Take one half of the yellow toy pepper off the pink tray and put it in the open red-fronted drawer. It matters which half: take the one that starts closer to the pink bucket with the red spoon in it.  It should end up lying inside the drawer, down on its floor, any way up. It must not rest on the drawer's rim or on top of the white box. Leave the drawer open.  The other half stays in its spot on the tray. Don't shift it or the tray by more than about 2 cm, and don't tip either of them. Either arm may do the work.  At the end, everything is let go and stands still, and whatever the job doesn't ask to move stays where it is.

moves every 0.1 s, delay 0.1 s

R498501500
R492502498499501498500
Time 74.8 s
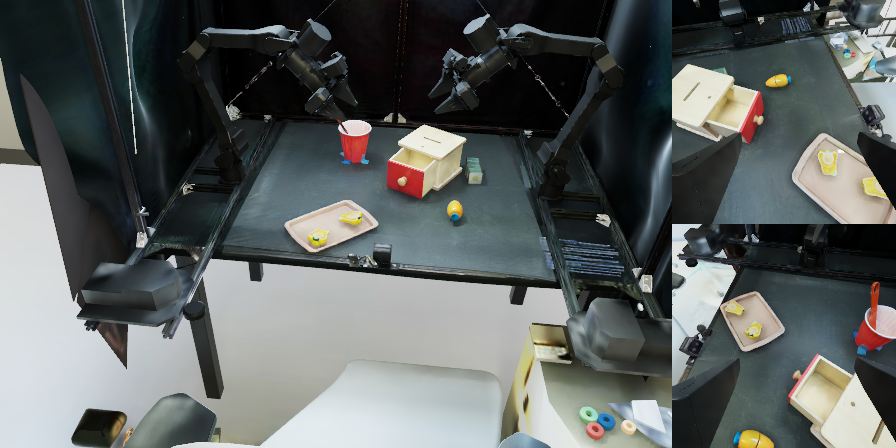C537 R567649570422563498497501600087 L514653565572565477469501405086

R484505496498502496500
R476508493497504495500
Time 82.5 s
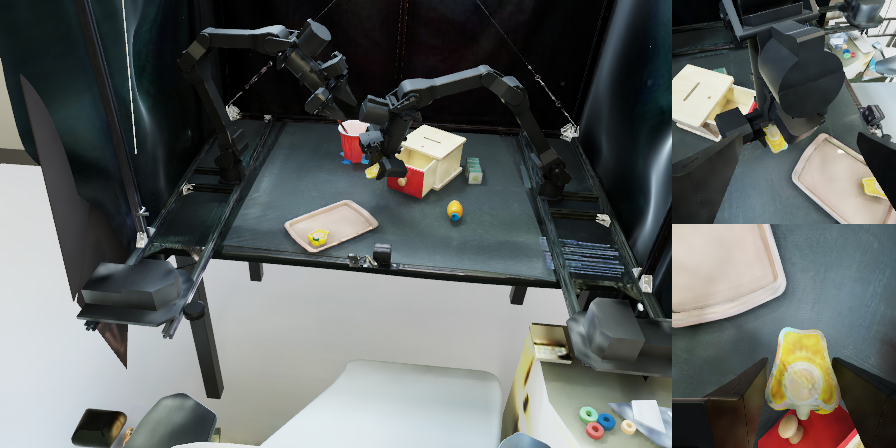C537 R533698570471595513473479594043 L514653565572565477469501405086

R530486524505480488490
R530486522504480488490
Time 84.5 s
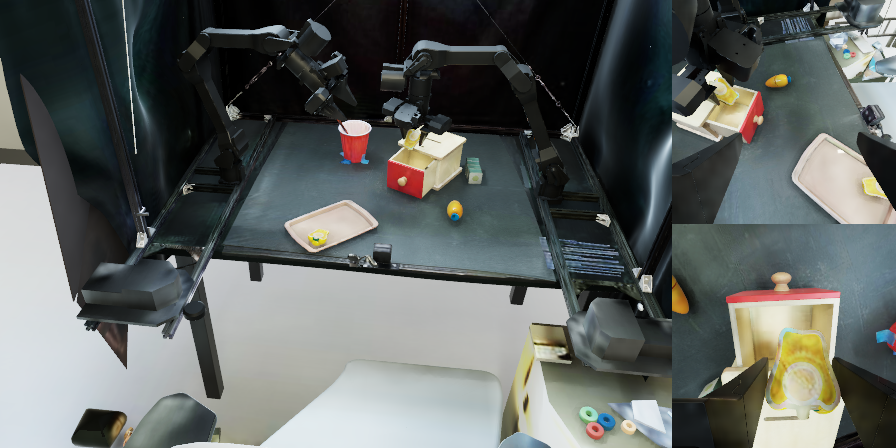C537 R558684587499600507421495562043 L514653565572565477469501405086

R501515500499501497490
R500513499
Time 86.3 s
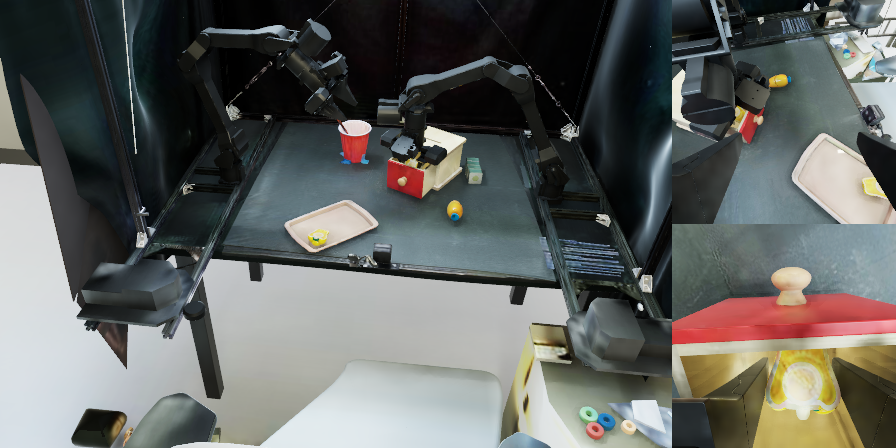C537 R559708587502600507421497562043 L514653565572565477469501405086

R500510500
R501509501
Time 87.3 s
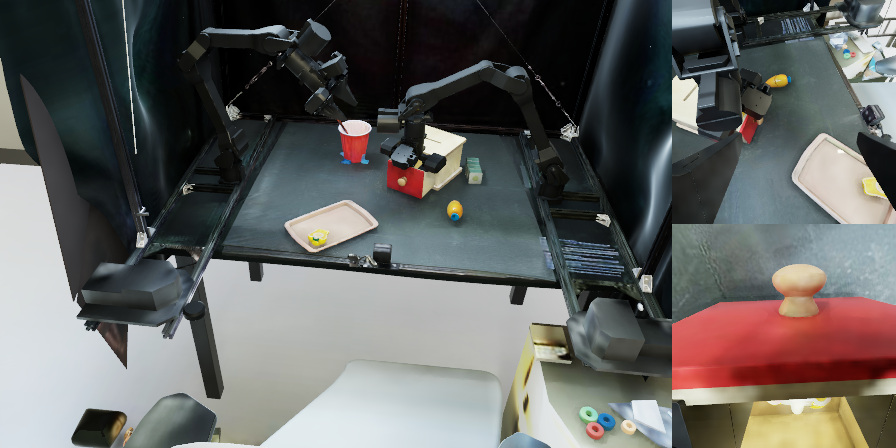C537 R559714587503600508421497561055 L514653565572565477469501405086

hold
hold
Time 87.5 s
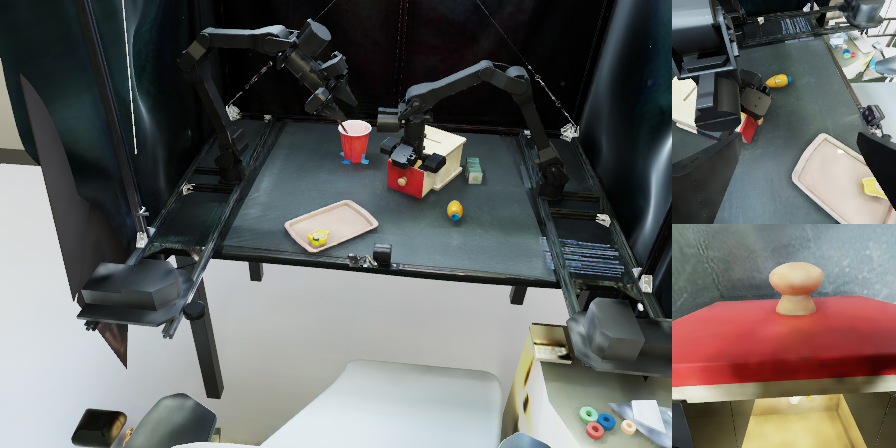C537 R559714588503600508421497562055 L514653565572565477469501405086

hold
R500494500
R500488500
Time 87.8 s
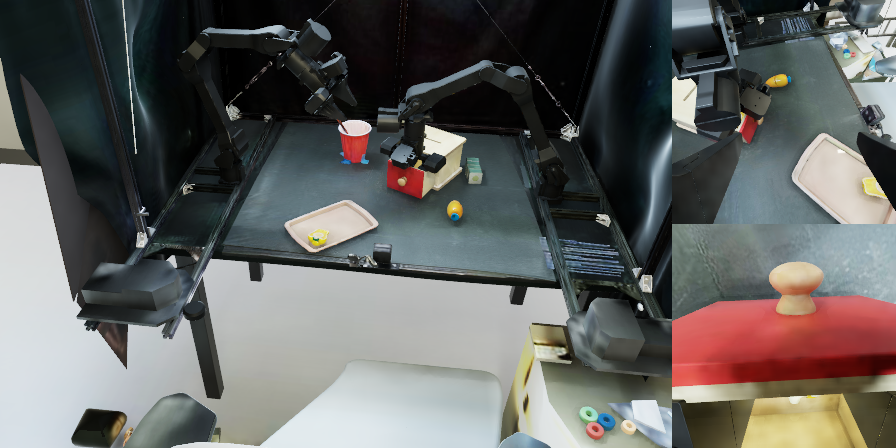C537 R559713588502600508421497562055 L514653565572565477469501405086

R499485500
R499490500
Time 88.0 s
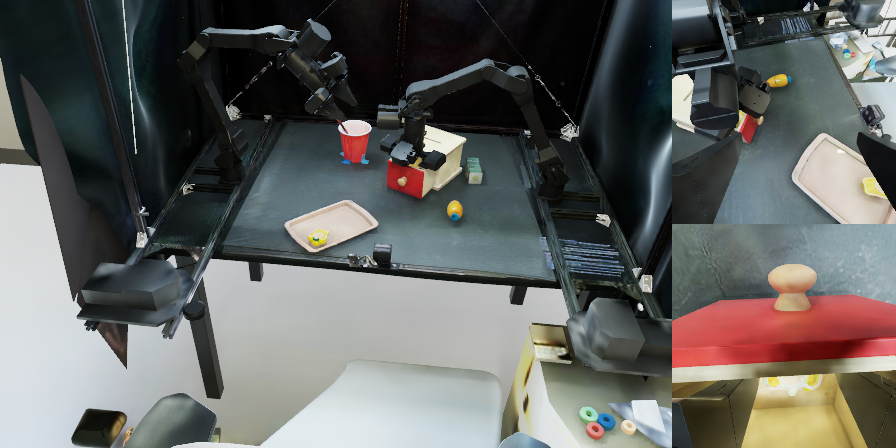C537 R559711588503600508421497562055 L514653565572565477469501405086

R500490500
R499488500
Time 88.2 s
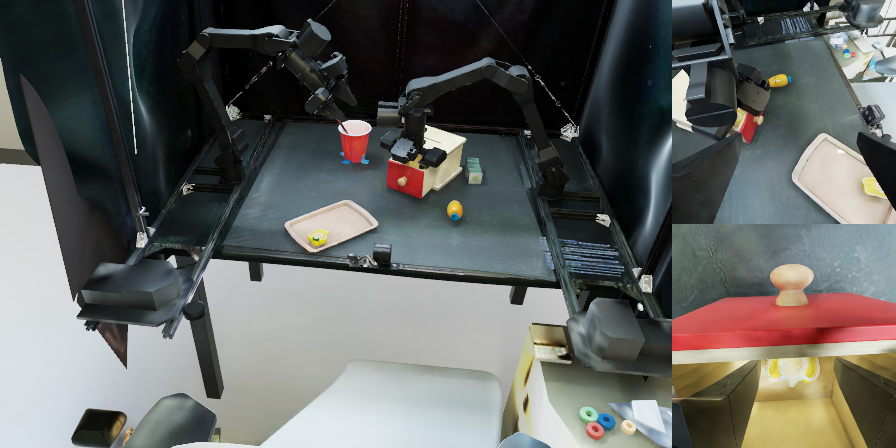C537 R559709588502600508421497562055 L514653565572565477469501405086

R500484499
R500490500
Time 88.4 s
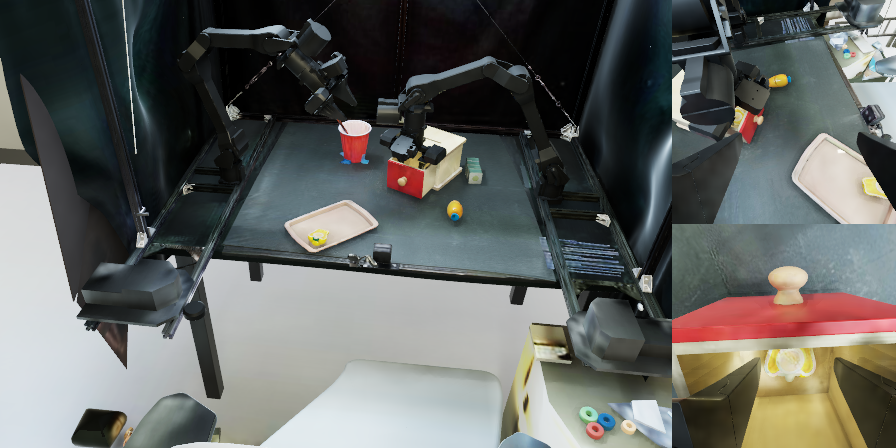C537 R559706587503600508421497562055 L514653565572565477469501405086

R500490500
R500488500
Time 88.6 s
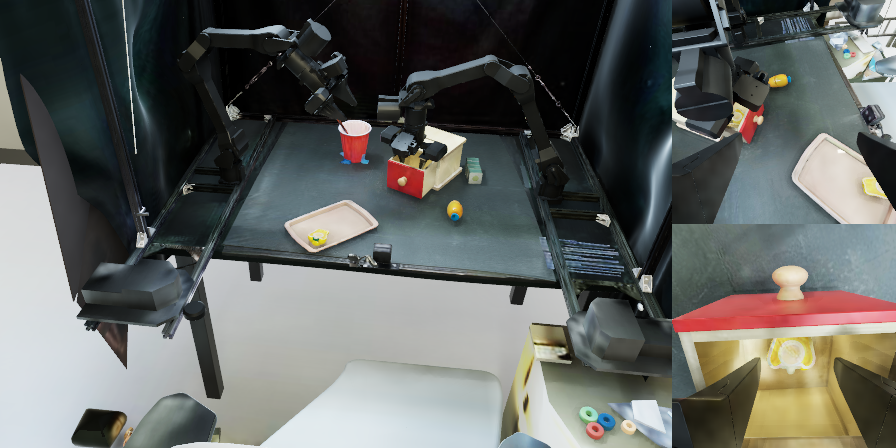C537 R559704587502600508421497562055 L514653565572565477469501405086

R500485500
R500490500
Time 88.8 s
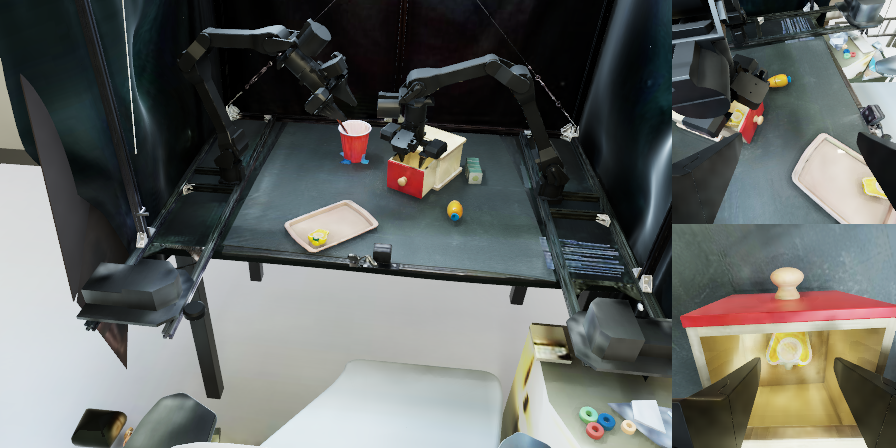C537 R559702587503600508421497562055 L514653565572565477469501405086

R499490500
R499487500
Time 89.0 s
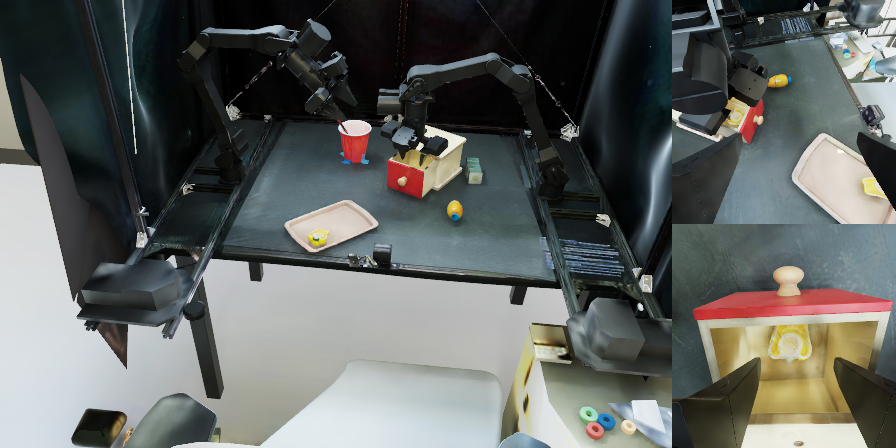C537 R558700587502600508421497562055 L514653565572565477469501405086

R499485500
R501491499
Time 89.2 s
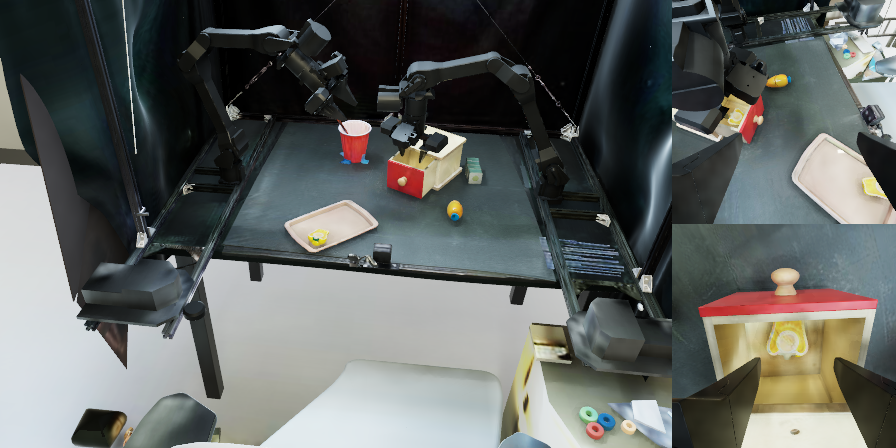C537 R558697587502600508421497562055 L514653565572565477469501405086

R499490500
R500488499
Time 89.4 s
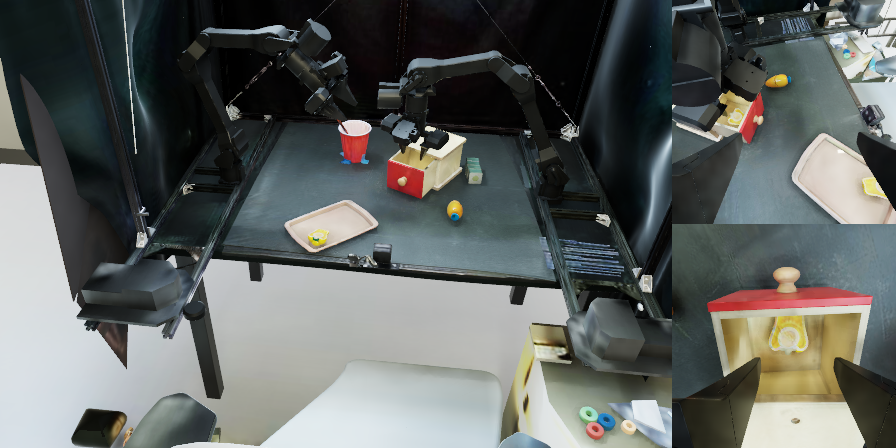C537 R558695587502600508421497562055 L514653565572565477469501405086

R500485500499501500500
R501491500
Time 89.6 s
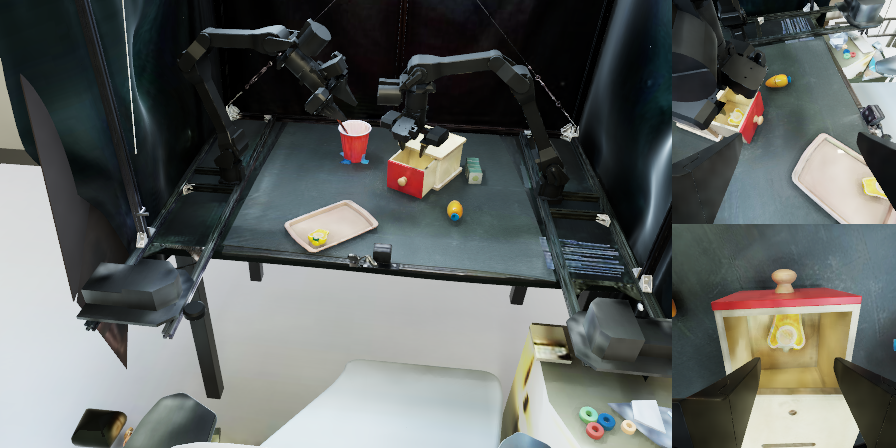C537 R558693587502600508421497561055 L514653565572565477469501405086

R500497500
hold
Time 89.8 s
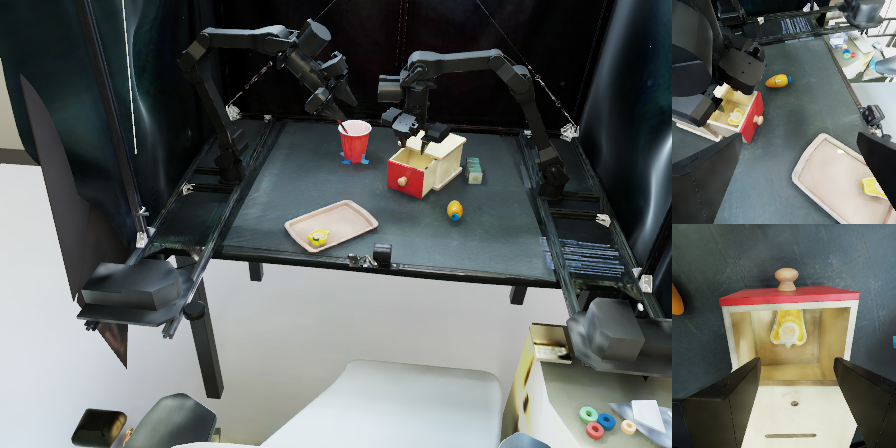C537 R559691587503600507421498562055 L514653565572565477469501405086

hold
hold
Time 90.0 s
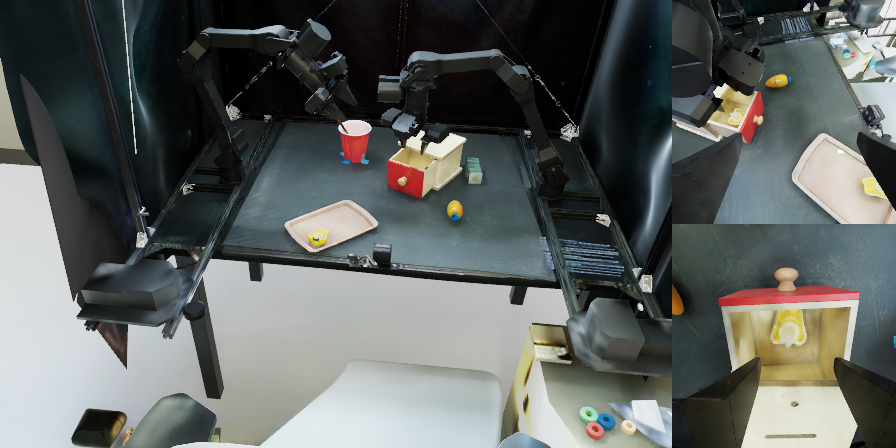C537 R559691587503600507422498562055 L514653565572565477469501405086

hold
hold
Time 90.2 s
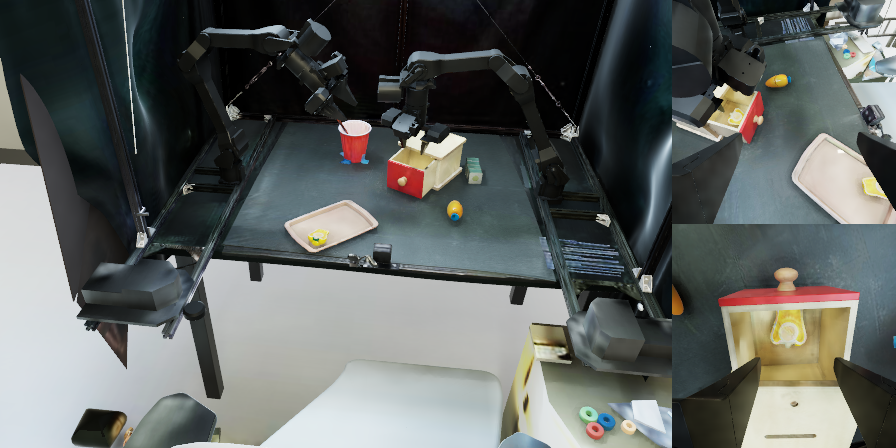C537 R559691587503600507422498562055 L514653565572565477469501405086

hold
hold
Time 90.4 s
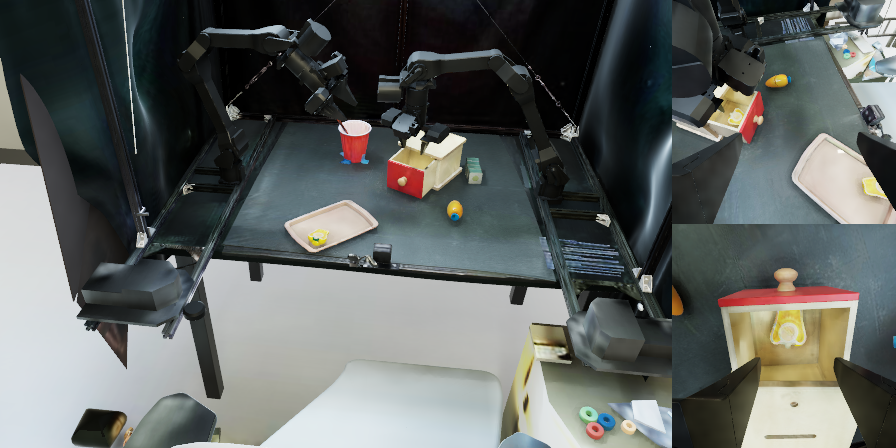C537 R558691587503600507422498562055 L514653565572565477469501405086

hold
hold
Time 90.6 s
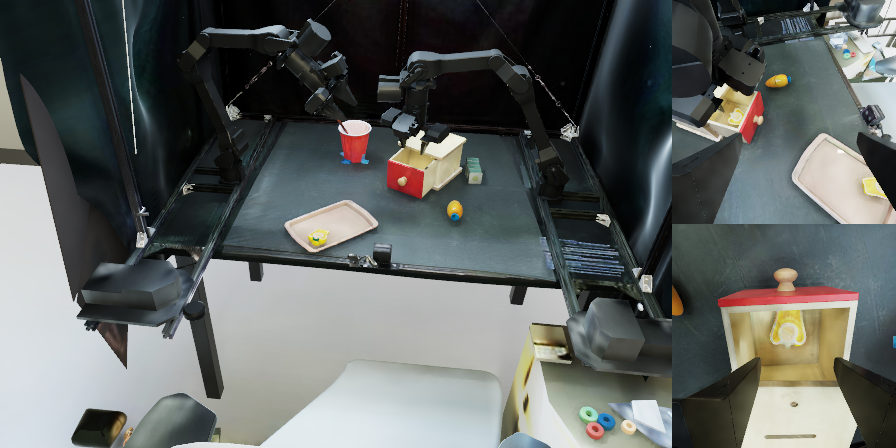C537 R558691587503600507422498562055 L514653565572565477469501405086

hold
hold
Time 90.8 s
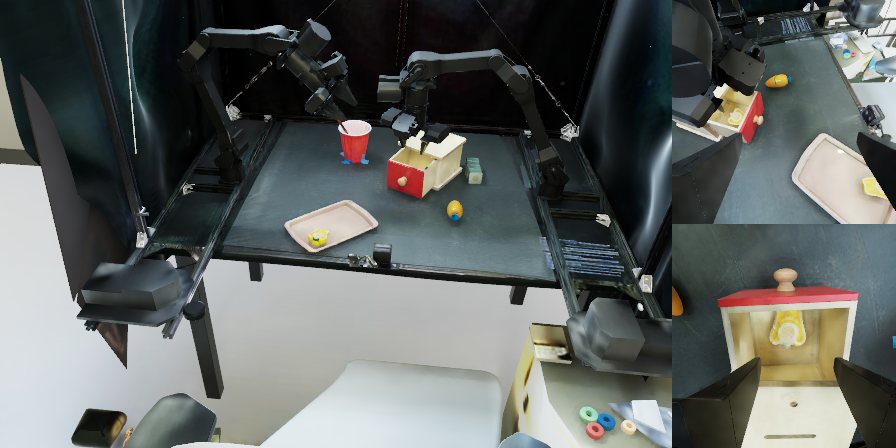C537 R558691587503600507422498562055 L514653565572565477469501405086

hold
hold
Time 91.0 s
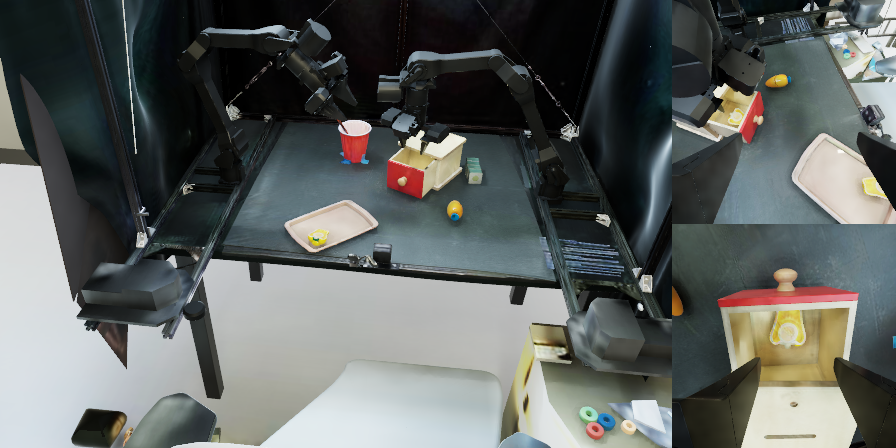C537 R558691587503600507422498562055 L514653565572565477469501405086

done
